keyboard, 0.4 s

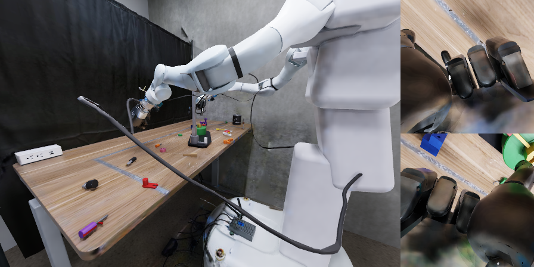R -29 146 1124, -9 97 -20, 89 -1 -46, 91, tips -35 -111 245, -35 -220 245, -5 -142 145, 21 -138 143, 37 -147 131. L -323 150 820, 2 59 81, -73 57 -39, 47, tips -46 139 232, -47 198 231, -20 155 132, 0 156 130, 15 166 116. Camera 294, 0 26 97, 100 0 0

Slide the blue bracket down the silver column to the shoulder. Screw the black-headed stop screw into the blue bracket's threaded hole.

R> a2 f17 w41 i9 l5 z3 L> a26 f7 s46 k3 q9 j3 x2
